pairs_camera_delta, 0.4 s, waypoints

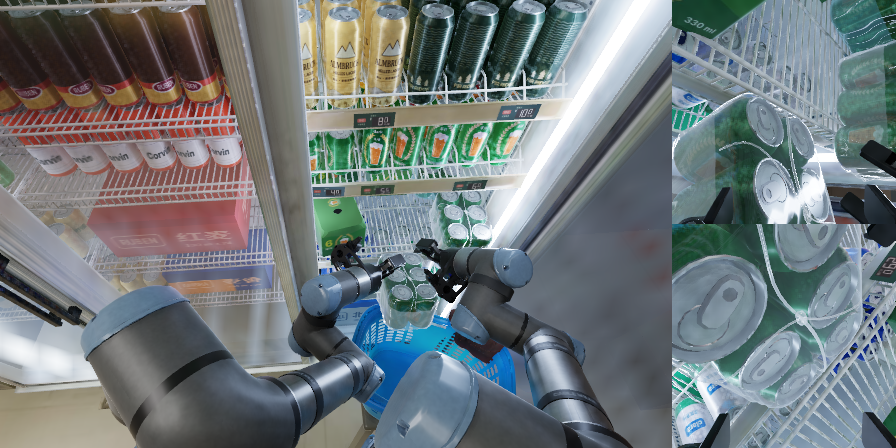R 250 101 968, -30 5 95, -69 -70 -18, 88. L 147 123 936, 59 -6 80, 64 -58 -51, 87. Camera 890, 0 -60 -80

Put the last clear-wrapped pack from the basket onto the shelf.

R: position x=+0 y=+5 z=+5 rotation rx=-0.1 ry=+0.0 rz=+0.0 grip=-1 | L: position x=+0 y=+5 z=+6 rotation rx=+0.0 ry=+0.0 rz=+0.1 grip=+1
